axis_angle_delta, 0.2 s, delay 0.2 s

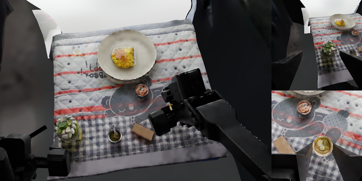R 408 -142 52, 41 15 -90, 34 -94 -1, 37. L 328 217 148, 78 -11 -61, -13 -99 1, 86. Camera 153 0 766, 42 -5 -91, -10 -100 0

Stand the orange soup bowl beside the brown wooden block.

right position: -4.0 0.9 -2.1; rotation: 0.03 -0.03 -1.00 1.6; gripper: 2.7
left position: 0.0 0.2 0.5; rotation: 0.35 0.79 0.50 0.8; gripper: 8.6
